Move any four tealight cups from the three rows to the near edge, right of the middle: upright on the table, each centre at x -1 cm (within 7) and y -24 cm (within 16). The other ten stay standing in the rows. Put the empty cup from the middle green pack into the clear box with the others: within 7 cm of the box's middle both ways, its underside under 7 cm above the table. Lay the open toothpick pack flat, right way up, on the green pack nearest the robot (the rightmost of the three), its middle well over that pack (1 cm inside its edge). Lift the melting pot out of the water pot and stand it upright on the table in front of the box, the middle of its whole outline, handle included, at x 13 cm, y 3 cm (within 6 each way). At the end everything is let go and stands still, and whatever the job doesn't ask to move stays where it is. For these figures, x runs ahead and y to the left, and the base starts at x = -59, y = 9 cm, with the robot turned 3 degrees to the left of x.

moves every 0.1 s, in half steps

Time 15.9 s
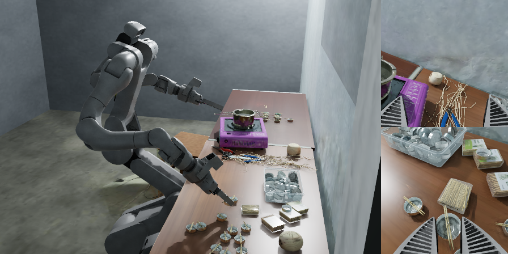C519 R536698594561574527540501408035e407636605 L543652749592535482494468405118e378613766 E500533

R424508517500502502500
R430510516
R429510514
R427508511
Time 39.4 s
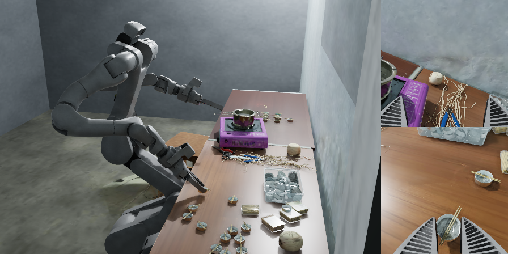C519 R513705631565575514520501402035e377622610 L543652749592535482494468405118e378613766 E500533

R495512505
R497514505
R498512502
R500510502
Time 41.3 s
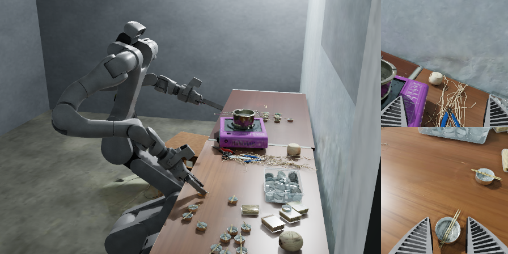C519 R513705631565574514520501402052e377622611 L543652749592535482494468405118e378613766 E500533

R491448477500514502500
R486462450500524502500
R486474452500524502500
R486490448500524502500
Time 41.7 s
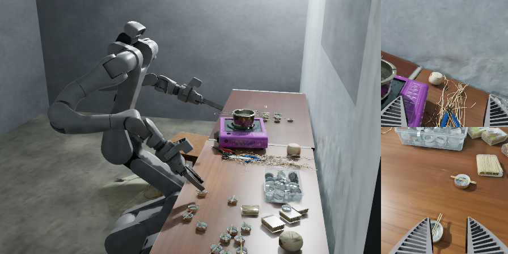C519 R512697624566575506507501400052e374623614 L543652749592535482494468405118e378613766 E500533

R487498435500524500500
R486500431500524500500
R484504432502526500500
R484504428502526500500
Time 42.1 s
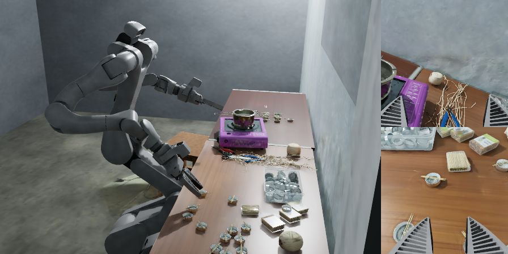C519 R509697609566575493488501401052e372625621 L543652749592535482494468405118e378613766 E500533

R486502429500526500500
R488500431500526500500e509528533
R488500429500526500500e514532532
R490500431502526500500
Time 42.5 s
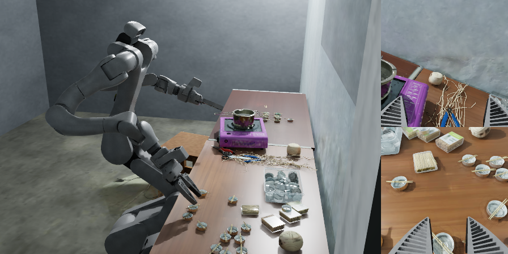C519 R506698594564575481471501404052e373629627 L543652749592535482494468405118e378613766 E500533

R491500433502524500500
R491498436500522500500
R491498447500520500500
R495498456500516500500
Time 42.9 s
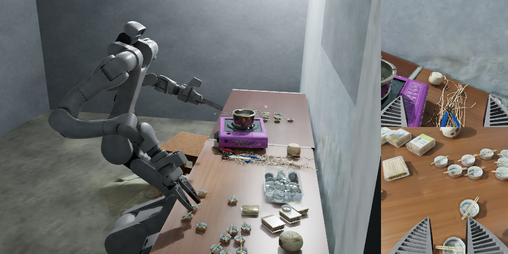C519 R504698583560575472457501410052e376633630 L543652749592535482494468405118e378613766 E500533

R499498474500510500500
R498498480500508500500
R496500478500508500500
R497500476500508500500
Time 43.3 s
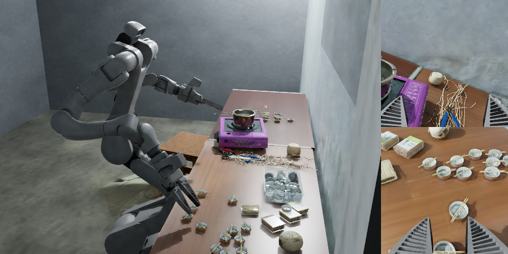C519 R503698578558575468452501412052e378635631 L543652749592535482494468405118e378613766 E500533

R498498482502506500500
R499498486502506500500
R497500486
R500500488500504500500
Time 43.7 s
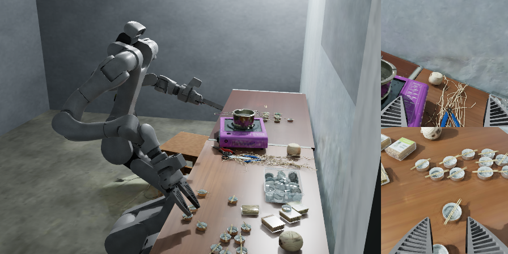C519 R503698575557575467449501414052e379636631 L543652749592535482494468405118e378613766 E500533

R500498490
R500498490500504500500
R498500492
hold
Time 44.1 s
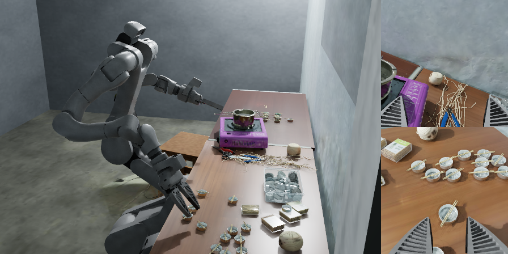C519 R502698573556575465447501415052e381637631 L543652749592535482494468405118e378613766 E500533

hold
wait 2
R522510485
R541522471
R547538472
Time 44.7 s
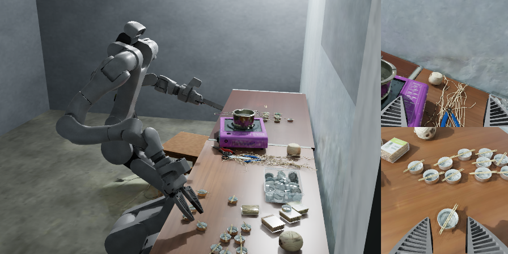C519 R506701571556575466446501416052e384639629 L543652749592535482494468405118e378613766 E500533

R540544474
R524528485
R511516492
R506518499
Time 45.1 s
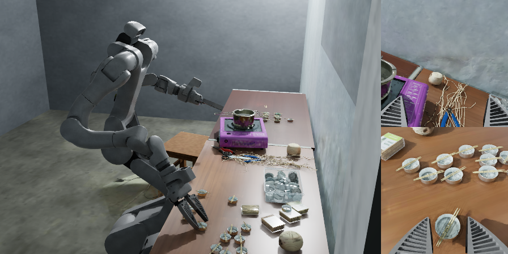C519 R510708568556575465447501416052e388641627 L543652749592535482494468405118e378613766 E500533

R504512499500500498477
R504502499500500498477
R502498502500500500491
R500500502500500500494
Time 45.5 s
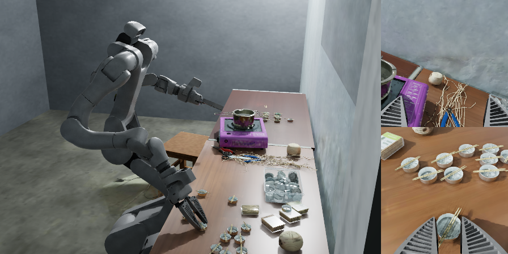C519 R511709567556575465446501416035e388641627 L543652749592535482494468405118e378613766 E500533

R500500502500500500494
R500500502500500500494
R500480502500500500504
R500460502
R500450498
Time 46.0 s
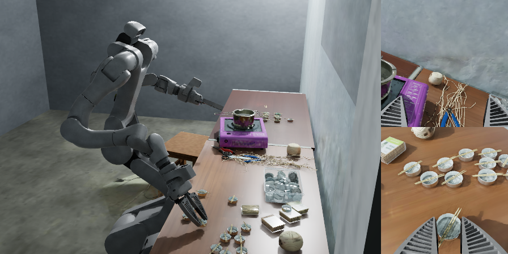C519 R511704568556575465446501416035e388641627 L543652749592535482494468405118e378613766 E500533

R502450500
R502470500
R502490500
hold
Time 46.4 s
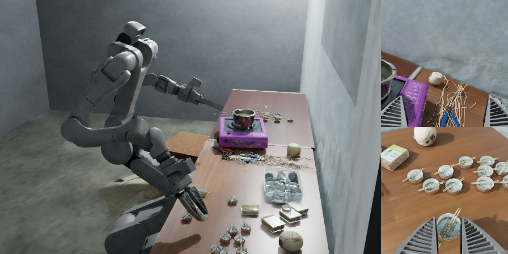C519 R511699568556575465446501416035e389641626 L543652749592535482494468405118e378613766 E500533

hold
R495498527500490500500
R491498559500480500500
R488502541500486500500
R486504544500484500500
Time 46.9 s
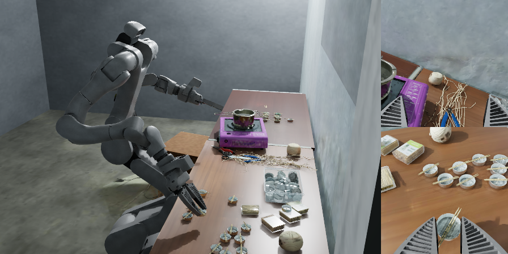C519 R510698576560575471455502411035e384638626 L543652749592535482494468405118e378613766 E500533

R488502562498478500500
R484504575498476502500
R487506549500484502500
R489504549500484500500
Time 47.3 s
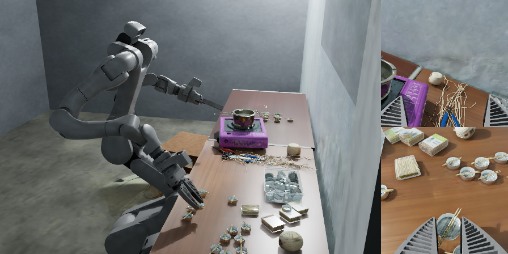C519 R508699587563575479466502406035e377632626 L543652749592535482494468405118e378613766 E500533

R488502564500478500500
R485504578500474502500
R487506549500484502500
R487504549500484500500
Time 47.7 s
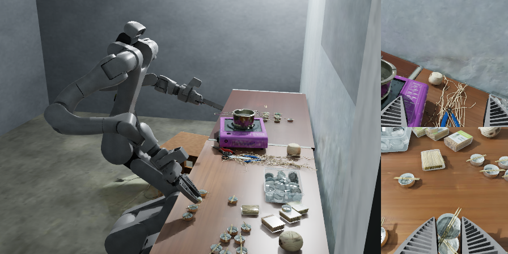C519 R507698599566574488481501402035e371626624 L543652749592535482494468405118e378613766 E500533

R488502564500478500500
R486506574500476502500
R490504551500484502500
R491516536500488500500
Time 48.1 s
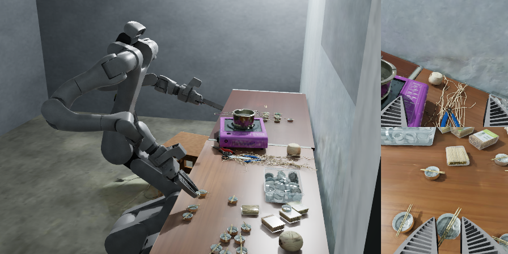C519 R505699610567575497493501400035e368621622 L543652749592535482494468405118e378613766 E500533

R494528530500488500500
R491530526500488502500
R494524520500490500500
R495520517500492500500
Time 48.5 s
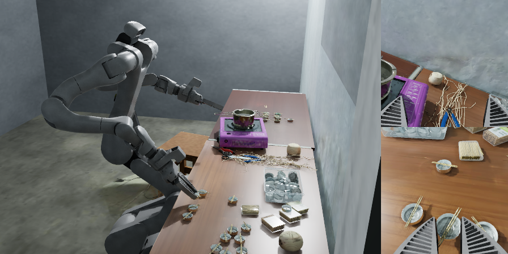C519 R504704615567574501500502400035e367619621 L543652749592535482494468405118e378613766 E500533

R495518515500494500500
R496510509
R497510505
R496512503
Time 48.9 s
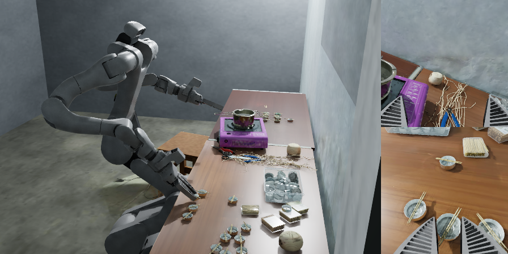C519 R504706616567575502502502400035e367618621 L543652749592535482494468405118e378613766 E500533

R498512502
R500512502
R502512502
R502508502
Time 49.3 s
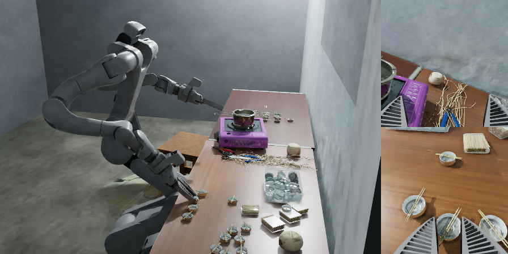C519 R504708616566575502502502400035e367619621 L543652749592535482494468405118e378613766 E500533

R502502502500498500518
R500500502500498500518
R500502502500498500512
hold
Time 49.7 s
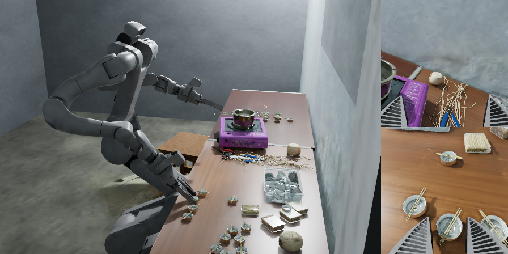C519 R504709617566575503502502400051e367619620 L543652749592535482494468405118e378613766 E500533

Re500504508
Re500504508
hold
hold
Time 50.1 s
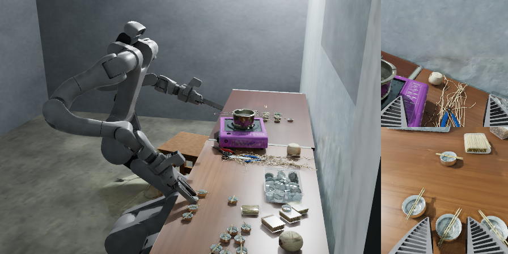C519 R504709616567575503503502400051e367619621 L543652749592535482494468405118e378613766 E500533

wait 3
R500468500
R500438500
R522422496
R542420487
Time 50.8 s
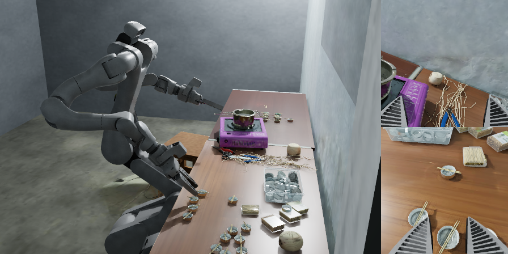C519 R505699616566575504503502400051e368619620 L543652749592535482494468405118e378613766 E500533

R567444476
R575476475498498498500
R576488473
R553490479
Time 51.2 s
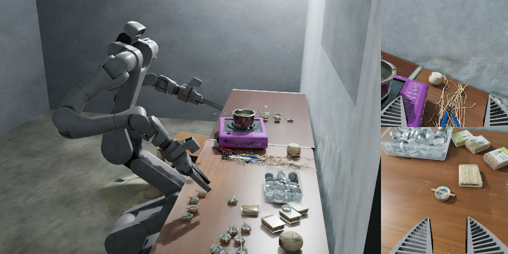C519 R518692612566575504504502400051e382628612 L543652749592535482494468405118e378613766 E500533

R553492479500498498500
R561500480
R575496475
R553492479
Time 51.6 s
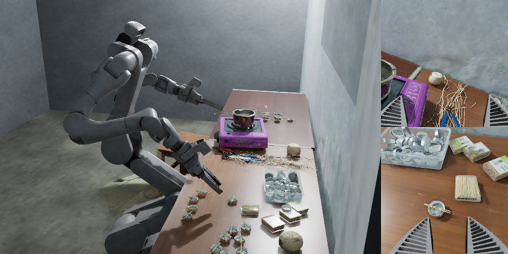C519 R531692608566575505505502400052e396632606 L543652749592535482494468405118e378613766 E500533

R555490477
R561498478
R573494469498498498500e570496464
R553492477e547490468
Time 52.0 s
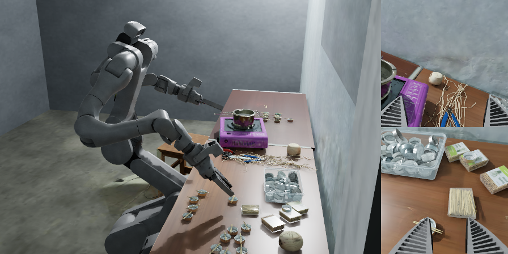C519 R542692604566575505506501400052e407633601 L543652749592535482494468405118e378613766 E500533

R555488479
R565496479
R578490470
R555486479
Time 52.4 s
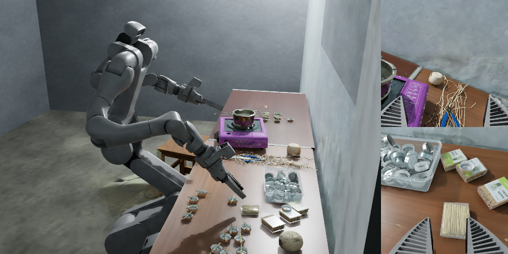C519 R553693601566575505506501400052e418633597 L543652749592535482494468405118e378613766 E500533

R556484476
R565494477500498500500
R579488468e570486484
R558482472
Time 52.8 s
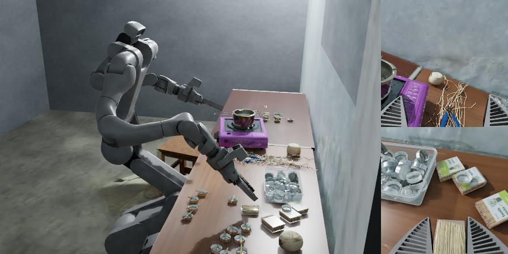C519 R564693597565576506508502400052e429632595 L543652749592535482494468405118e378613766 E500533

R558480472
R561492478
R567488477
R559484478501500496500
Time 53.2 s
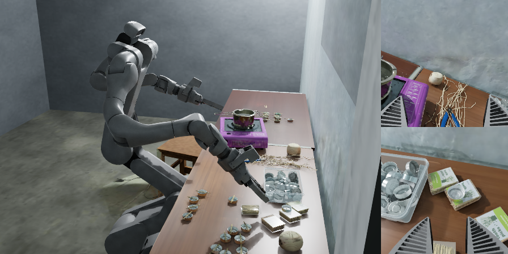C519 R574693593565576506508501400052e439631595 L543652749592535482494468405118e378613766 E500533

R536486487
R528490488
R527498491
R529494490
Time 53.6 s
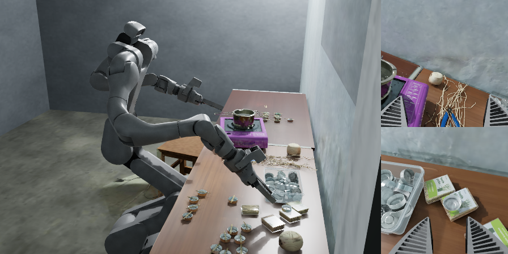C519 R580692591566575506508502400052e444630595 L543652749592535482494468405118e378613766 E500533

R525492493
R519494494
R515496495
R513498495
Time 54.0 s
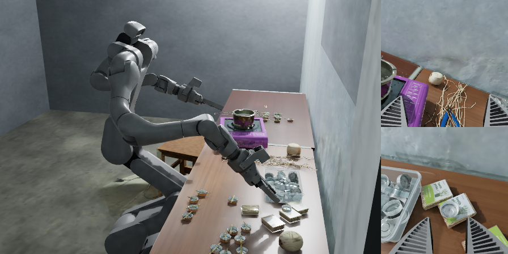C519 R583692590566575506508502400052e447630596 L543652749592535482494468405118e378613766 E500533

R514498497
R514498497
R513496495
R507496496
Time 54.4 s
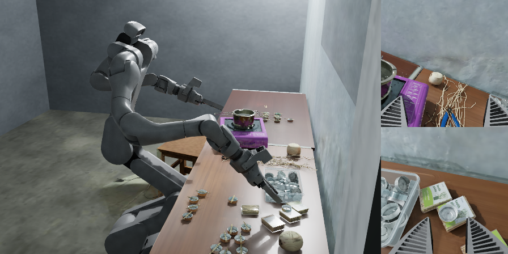C519 R585692590566575506508502400052e449629596 L543652749592535482494468405118e378613766 E500533

R504498499
hold
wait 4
R525512501500498500500
R549524502
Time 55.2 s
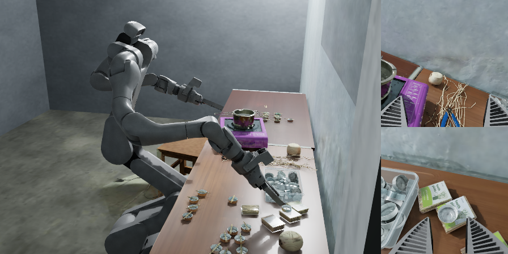C519 R587695590565575507509501400052e451630597 L543652749592535482494468405118e378613766 E500533

R556530503
R549536502
R527534505
R513520504
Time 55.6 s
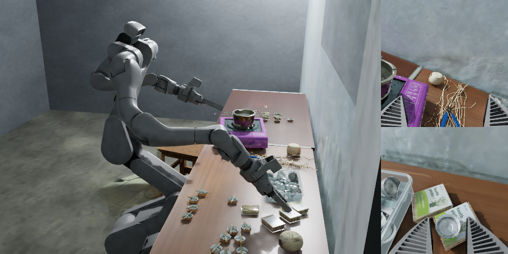C519 R594702590566575507508501400052e458631601 L543652749592535482494468405118e378613766 E500533

R502508502500500500477
R500502502500500500477
R500498500500500500491
R500500500500500500495
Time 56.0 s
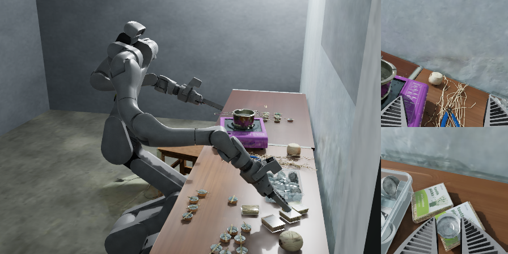C519 R595703590566575507508502400035e458631601 L543652749592535482494468405118e378613766 E500533

R500500500500500500495
R500500500500500500495
R500474500500500500505
R500450500
R502434498
R502436498
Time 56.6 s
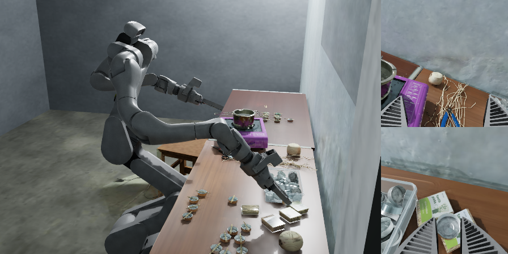C519 R594694590566575507509501400035e459629600 L543652749592535482494468405118e378613766 E500533

R502460498
R502486498
hold
hold
R506498529500496500500
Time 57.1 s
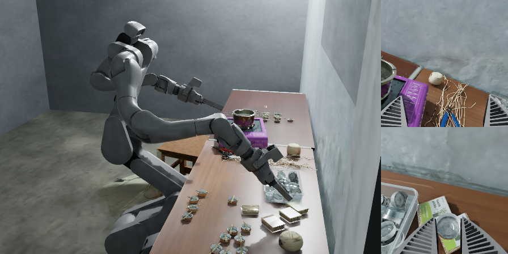C519 R595690591566575507509501400035e459628599 L543652749592535482494468405118e378613766 E500533

R514498558500490500500
R510500551500492500500
R513496546500492500500
R516498560500490500500
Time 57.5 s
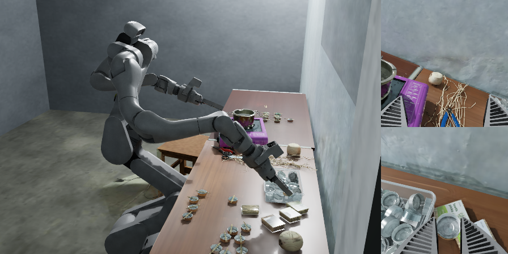C519 R597691601565575511515501401035e461629601 L543652749592535482494468405118e378613766 E500533

R519498574500488500500
R512498551500492500500
R512496551500492500500
R514498562500490500500
